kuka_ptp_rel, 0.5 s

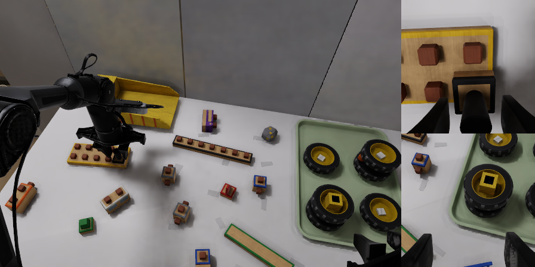R joints 22 36 -28 -7 39 8, 199 -240 221, 69 23 -69, 31 -95 -1, 50. L joints -1 115 -73 0 53 -8, 365 300 52, -2 0 -100, 12 -99 -1, 36. Camera -20 -9 693, 61 14 -78, 22 -97 0

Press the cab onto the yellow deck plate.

R: PTP_REL {A1 -0.21, A2 -0.03, A3 0.18, A4 -0.09, A5 -0.13, A6 0.15}
R: GRIP(50.5)
L: PTP_REL {A1 -3.26, A2 -10.06, A3 11.15, A4 0.06, A5 -1.48, A6 15.84}
L: GRIP(57.1)
